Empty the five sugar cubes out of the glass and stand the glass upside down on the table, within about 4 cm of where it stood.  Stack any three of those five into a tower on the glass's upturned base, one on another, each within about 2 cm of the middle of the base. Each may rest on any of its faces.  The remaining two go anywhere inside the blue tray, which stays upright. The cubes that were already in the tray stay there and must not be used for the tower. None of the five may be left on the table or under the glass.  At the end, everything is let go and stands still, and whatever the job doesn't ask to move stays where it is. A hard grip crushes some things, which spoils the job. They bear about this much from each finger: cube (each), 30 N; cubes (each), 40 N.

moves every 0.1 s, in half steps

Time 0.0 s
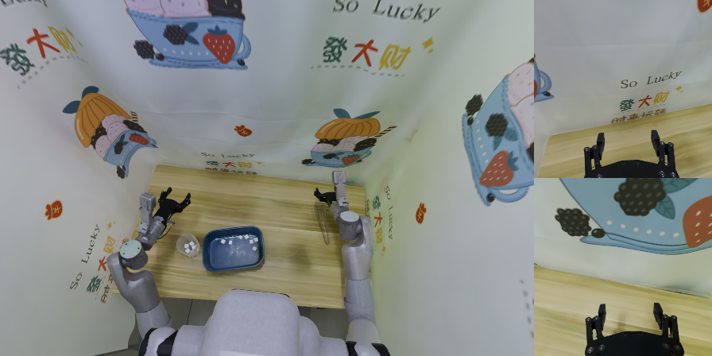C563 R562765374490560579599501512070e577753249 L422735356530527591595498469070e419759233

L500510488494510509500
L500520476487522516500
L497526471482526521500
L495528471482524523500
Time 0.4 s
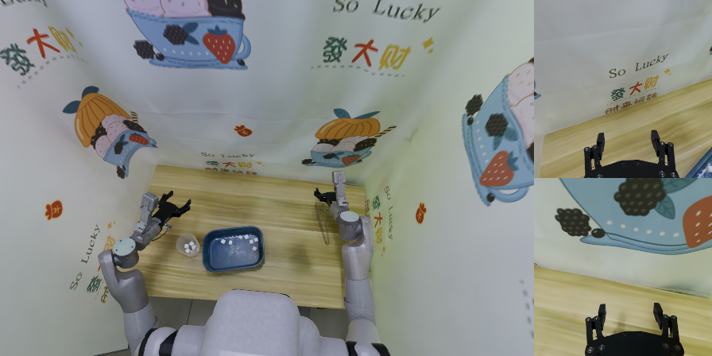C563 R562765374490560579599501512070e577753249 L423738352539538583589505456070e408754231

L495528469484526523500
L496528467482526521500
L495528469482526521500
L497528469484526523500
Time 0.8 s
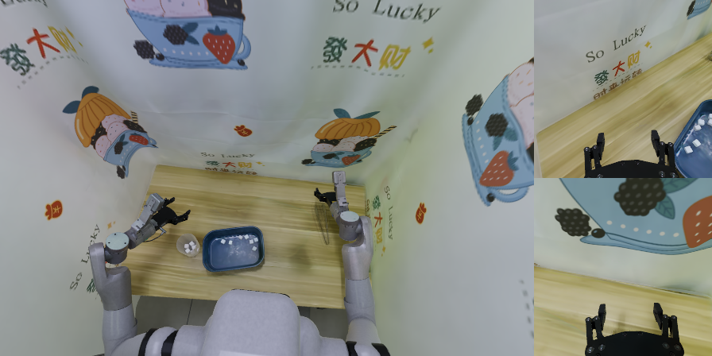C563 R562765374490560579599501512070e577753249 L423743345547554570578511439070e394744230

L497528469482526523500e428426495
L498528467482526523500e429418499
L494530466482528523500
L498532465482528523500
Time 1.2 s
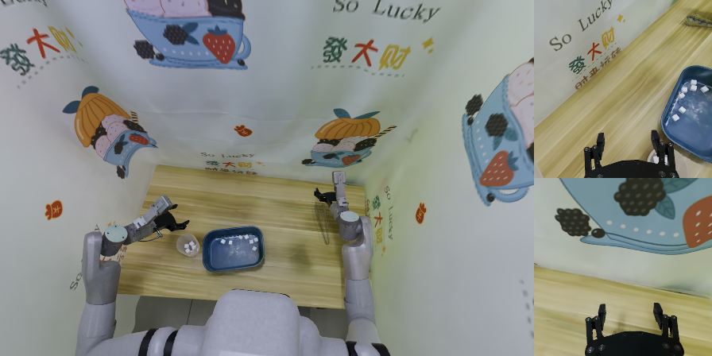C563 R562765374490560579599501512070e577753249 L423748339550569553563514423070e381729231

L495530469482526523500
L498528467482526523500e452408516
L495528469482526521500e456398519
L492532466482526523500
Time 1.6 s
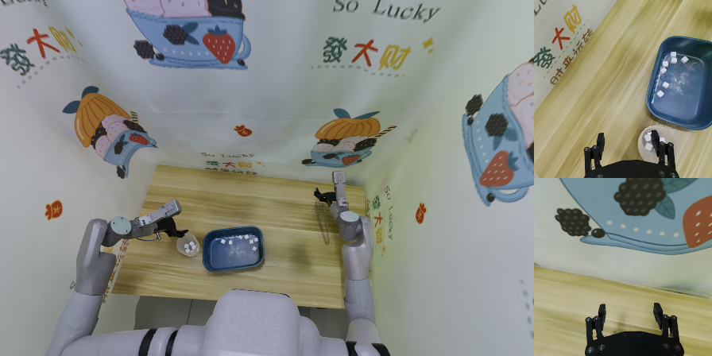C563 R562765374490560579599501512070e577753249 L423753333547581535545512412070e373713234

L494532466482526523500
L498528467482528523500
L498516479489516514500e488438522
L495512483492514513500
